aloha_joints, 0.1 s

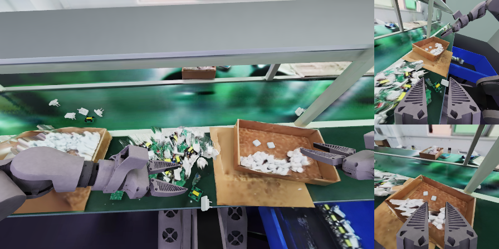R joints -128 -60 51 -128 64 -59 15, 467 -380 154, 66 26 -70, 36 -93 -1, 55. L joints 126 79 -35 -131 -62 38 -44, 349 109 167, 15 -76 -63, -92 -35 20, 77. Camera 212 67 646, 60 3 -80, 2 -100 -2
[2.192, 1.385, -0.613, -2.291, -1.089, 0.670, -0.771, 0.64, -2.230, -1.046, 0.888, -2.233, 1.121, -1.030, 0.265, 0.45]

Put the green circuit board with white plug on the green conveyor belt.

[1.610, 1.533, 0.010, -2.267, -0.952, 0.568, -0.931, 0.65, -2.231, -1.047, 0.889, -2.233, 1.122, -1.030, 0.265, 0.47]
